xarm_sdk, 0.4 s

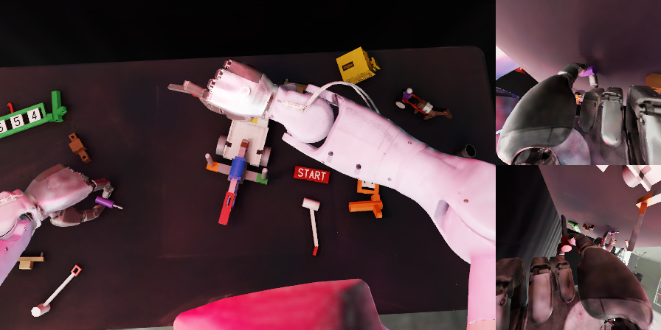R 550 82 176, 45 58 -67, -48 -48 -74, 15, tips -48 -77 196, -45 -100 196, -28 -75 101, -8 -76 93, 11 -84 84. L 387 317 24, -9 -32 -94, 91 -41 5, 13, tips -44 84 192, -44 105 191, -28 79 97, -7 80 91, 12 87 82. Camera 240 24 946, 20 -2 -98, -11 -99 0
right.set_servo_cartesian([550.0, 82.0, 176.1, -132.5, 3.6, -41.4])
right.set_gripper_position(138)
right.move_thumb(-48.4, -76.6, 196.5)
right.move_index(-45.3, -99.9, 196.5)
right.move_middle(-28.2, -74.6, 100.9)
right.move_ring(-8.3, -75.7, 92.6)
right.move_little(11.3, -83.9, 83.7)
left.set_servo_cartesian([387.3, 316.6, 23.5, 176.8, 19.2, 64.5])
left.set_gripper_position(112)
left.move_thumb(-44.2, 84.5, 191.9)
left.move_index(-43.7, 105.5, 191.0)
left.move_middle(-27.7, 78.8, 96.6)
left.move_ring(-6.9, 80.2, 90.7)
left.move_little(12.4, 86.7, 82.2)

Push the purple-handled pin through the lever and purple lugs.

right.set_servo_cartesian([493.5, 83.0, 218.0, -143.4, 2.5, -37.6])
right.set_gripper_position(0)
right.move_thumb(-48.5, -76.5, 196.5)
right.move_index(-45.2, -99.8, 196.5)
left.set_servo_cartesian([386.6, 276.1, 73.6, 171.8, 15.6, 62.6])
left.set_gripper_position(0)
left.move_middle(-27.8, 78.9, 96.4)
left.move_ring(-6.9, 80.1, 90.8)
